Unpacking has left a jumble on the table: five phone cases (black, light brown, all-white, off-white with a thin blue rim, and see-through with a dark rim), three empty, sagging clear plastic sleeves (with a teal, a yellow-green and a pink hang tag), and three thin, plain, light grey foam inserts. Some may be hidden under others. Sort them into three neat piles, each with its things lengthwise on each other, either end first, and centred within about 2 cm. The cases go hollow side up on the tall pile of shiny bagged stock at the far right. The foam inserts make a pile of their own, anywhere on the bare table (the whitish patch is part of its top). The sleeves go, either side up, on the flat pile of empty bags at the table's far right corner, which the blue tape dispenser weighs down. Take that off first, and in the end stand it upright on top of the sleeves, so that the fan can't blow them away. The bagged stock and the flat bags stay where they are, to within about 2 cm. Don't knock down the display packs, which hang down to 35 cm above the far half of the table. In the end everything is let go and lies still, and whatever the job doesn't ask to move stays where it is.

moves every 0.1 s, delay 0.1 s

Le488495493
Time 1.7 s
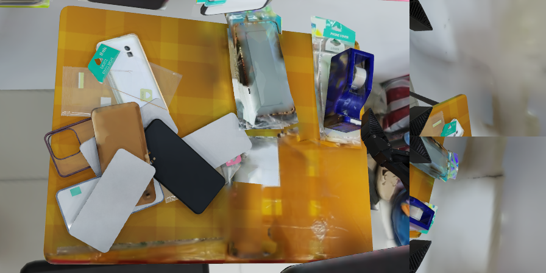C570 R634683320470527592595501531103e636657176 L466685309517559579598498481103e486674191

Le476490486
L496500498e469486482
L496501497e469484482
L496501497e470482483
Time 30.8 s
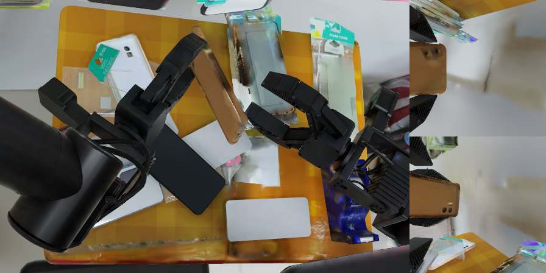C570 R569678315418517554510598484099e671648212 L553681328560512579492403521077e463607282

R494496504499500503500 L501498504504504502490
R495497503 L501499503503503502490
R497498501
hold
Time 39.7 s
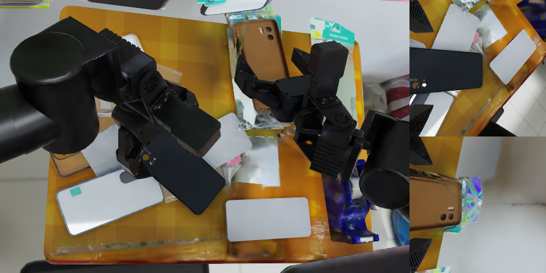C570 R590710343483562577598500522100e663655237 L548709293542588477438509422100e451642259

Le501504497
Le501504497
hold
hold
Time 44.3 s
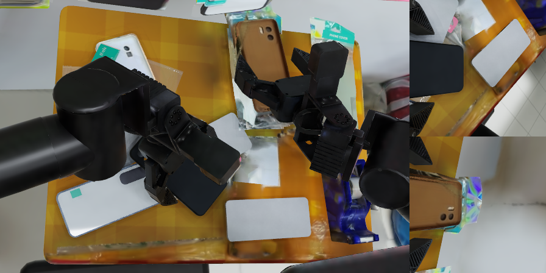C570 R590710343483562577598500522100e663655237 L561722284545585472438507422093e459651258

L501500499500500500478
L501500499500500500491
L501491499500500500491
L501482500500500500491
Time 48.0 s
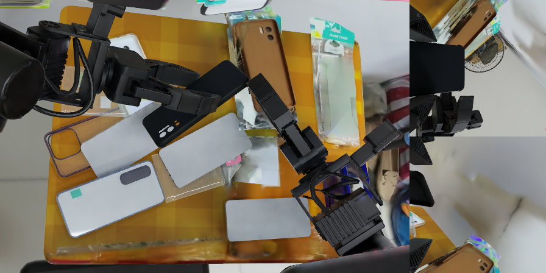C570 R573684322449519584544590506100e656658199 L560687314597525500520424438078e465665243

R493497489498503516500 L500491513487485493490
R492496489499503516500 L499490514487486493490
R493497489499503515500 L499491514486486493490
R493498489498503516500 L499490514487485492490e515510487
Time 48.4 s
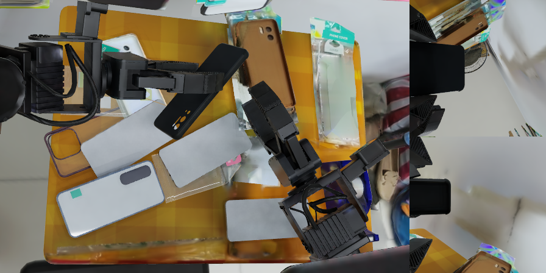C570 R570681318449507586522597505100e650660193 L560683320597519515524412458078e473671238

R493497489498503516500 L500490514487485492490e509508484
R493497490498503514500 L498498511487487495490
R494498492499502512500 L499496510489489495490
R495499493499502510500 L500495508491491496490e501503488
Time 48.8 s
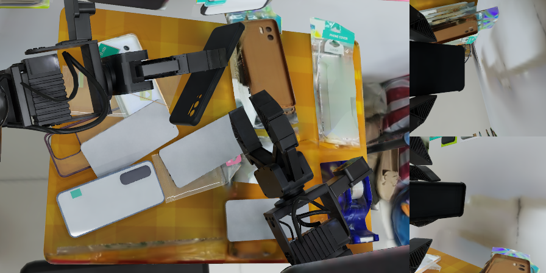C570 R567679314452497588501600504100e644661188 L560679325594515531522405479078e478674233

R498501495499501505500 L500497504495495497490e491499493
R498500496499501505500 L501502500496497499490
R498499496499501505500 L501501502496496498490
R497499495499501506500 L501498504495495498490
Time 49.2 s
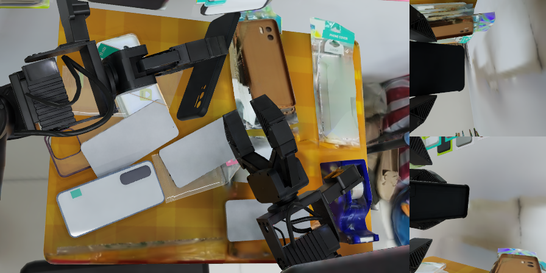C570 R566678313454493588492600504100e641661186 L559678328591514538520403488078e478674230

R497499495499501506500 L500497505495495498490e496500493
R497500496499501506500 L500496505495495497490e494499493
R498500496500501505500 L501501500496497499490
R499501498 L502502499
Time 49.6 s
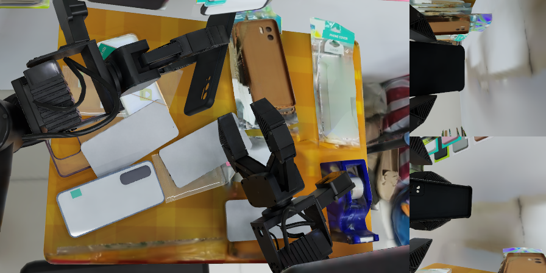C570 R565677312456489589484599504100e639662185 L559676330589514543517402496078e478675228

R499502499 L502501499
hold
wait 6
R496499507
R493498514
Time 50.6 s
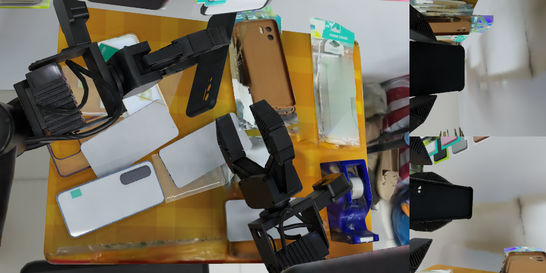C570 R565678311456489589483598503100e638662185 L560676330589514544517402497078e478675227

R488494522
R485493525 Le490497500
R482492519 Le489496500
R482493512e494511518 L499502499
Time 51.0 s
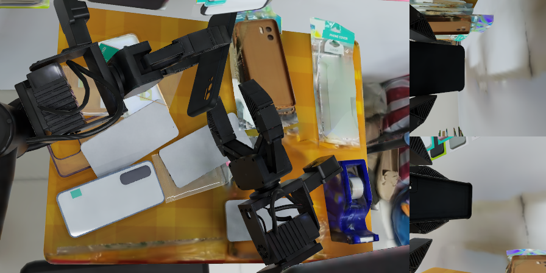C570 R560677319456490589483598503100e634667190 L560676330589514544517402497078e477675227

R487496506e501506515
R491496503
R496498501500499499468
R500499501500500499468
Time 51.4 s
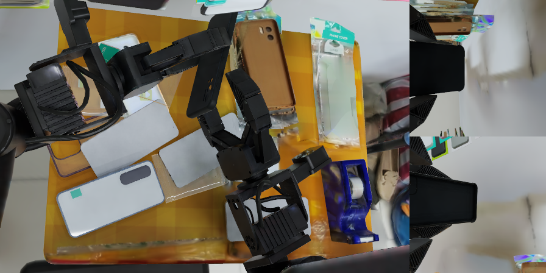C570 R555675321456489589483598503098e632669194 L560676329589514544517402497078e476674227

R501498501500500500473 Le492497501
R501499501500500500488e508500507 Le492497501
R501499500500500500491e509500508 L501499499500501500522
R500498501501500500491 L500498499500500500522
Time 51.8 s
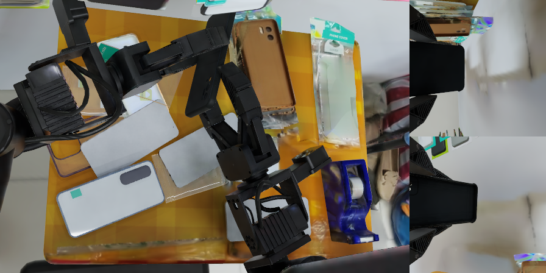C570 R555676321456490589483598503077e634669195 L559677330589514544517402497079e474674227

R513502499500500498491 L491498500500500500518
R527505497 L482498501500500500508
R527508499500499491490 L470500496502500502500
R518509502500498486490 L465500491503501504500
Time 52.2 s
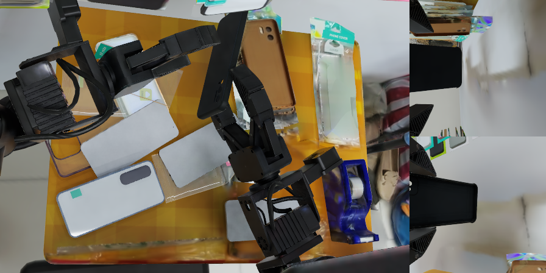C570 R561677321455492589486599502077e639667195 L556675329589514543517402496099e471673227

R512505504501499488490 L468502490503501505500
R511506505501498486490 L479506487506503507500
R512508506500498482490 L487512483509505510500
R513506508501498481490 L490514481510506511500
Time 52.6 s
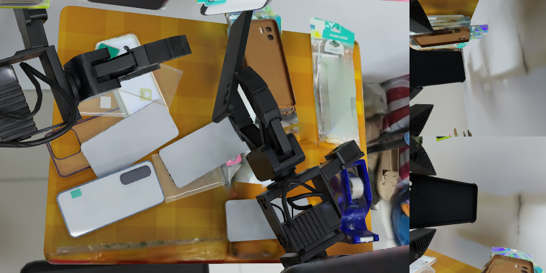C570 R566681322452502588507600501077e646664197 L546676324590517541524404487099e463669224

R512505507501497482490 L490513481510505511500
R512505507501497481490 L490513481510505511500
R513505508501497481490 L491513480510506511500
R512505508501497481490 L491513480510506511500
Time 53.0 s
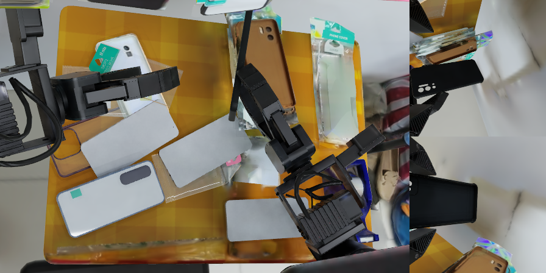C570 R570685324451517585534594501077e654661202 L542682317590525537537412471099e458667220

R512504509501498481490e514493514 L491513480510506511500
R511504509501497481490e512494514 L491513480510506511500
R511504508501497482490 L491513480510506511500
R512503509502497482490 L491513479510506511500
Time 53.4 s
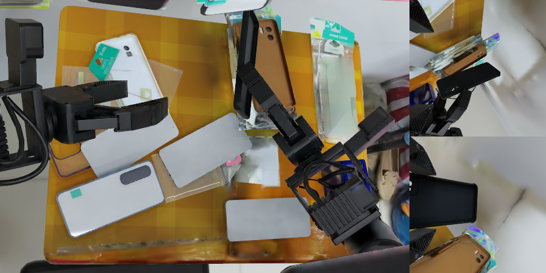C570 R575689326454531583558581502077e659659207 L538687310588533534546424454099e452663214

R511503508501497482490 L491514478510506510500
R511503509501497481490 L492514478510506510500
R511503509502497481490 L492515478509507511500
R510503509502497482490 L493514477510507511500
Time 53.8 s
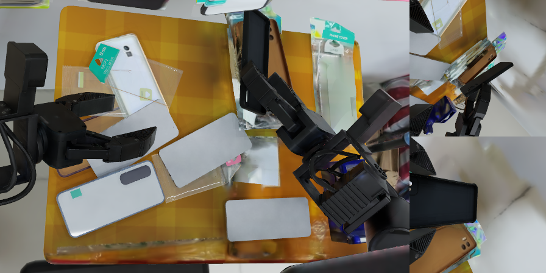C570 R580692329461543581578562504077e664656213 L534692303585540533552439440099e447657207

R509505508501497482490 L493513477510507511500
R509504508501497482490 L494514475509507510500
R509503508501496482490 L492514477509506511500
R509503508501496481490 L493515476509506511500
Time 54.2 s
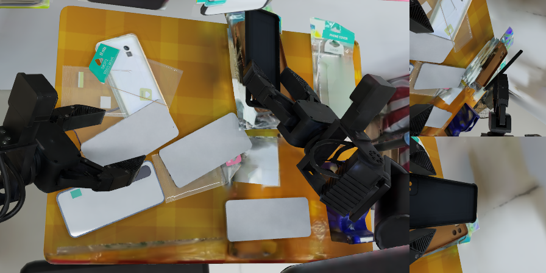C570 R585696331472553580592539507077e666654221 L531697295581548532554458427099e441650201

R510503509501497481490 L494514476510507510500
R508504508501497482490 L494514475509507510500
R509505509501497482490 L493514475508507510500
R507515507500497486490 L493514476509507510500
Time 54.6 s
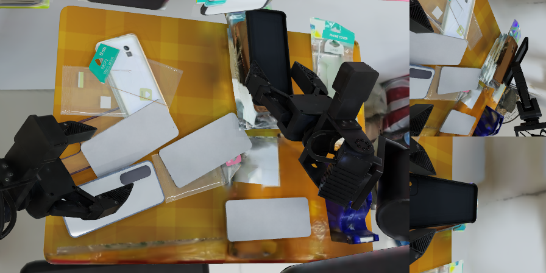C570 R590699334484560578599512511077e666654229 L527702288576555534552479417099e437642195

R503521506500498492490 L494513478508506509500
R501521502500499495490e493508499 L498510482504504506500
R500511500e495505498 L497508484505504506500
R499505499 L496507485507505507500
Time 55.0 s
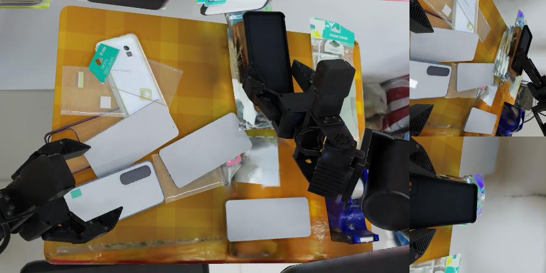C570 R591706336490561578599499513077e664656232 L524706282572560535548494412099e435636191

R500502500 L497509484505505506500
R500502500 L500505489502503503500
R500501500500500501522 L500504491502502502500
R500501499500500501522 L499503493504502503500
